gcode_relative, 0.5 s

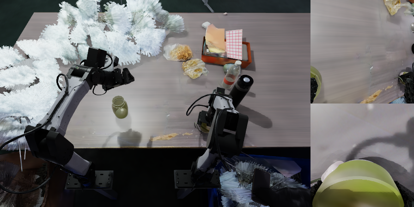R 254 -327 31, -1 0 -100, -30 -96 0, 70. L 366 85 264, 45 -52 -73, -11 -84 53, 93. Camera -171 -45 912, 54 -1 -84, -1 -100 1

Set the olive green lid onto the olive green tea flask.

T1 G91 G1 X69.7 Y49.3 Z35.9 A6.2 B-21.8 C6.6 S29.1
T2 G91 G1 X-57.7 Y-24.4 Z-20.7 A-31.3 B5.8 C-11.5 S93.6
